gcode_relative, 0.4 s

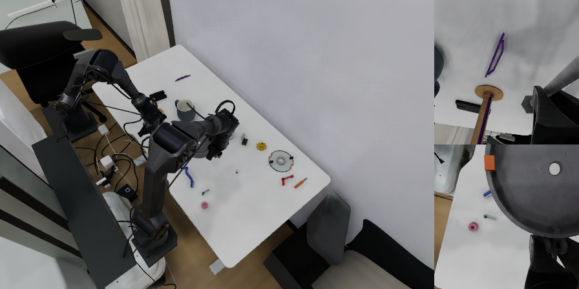R 340 -180 200, -6 17 -98, 94 34 1, 22. L 238 159 69, 7 41 -91, -99 -7 -10, 10. Camera -2 -611 1095, 34 43 -84, 78 -62 0

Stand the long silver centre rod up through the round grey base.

T1 G91 G1 X0.0 Y0.0 Z0.0 A0.0 B0.0 C0.0 S0.0
T2 G91 G1 X-1.8 Y-63.8 Z52.9 A-24.3 B-4.4 C10.0 S0.0
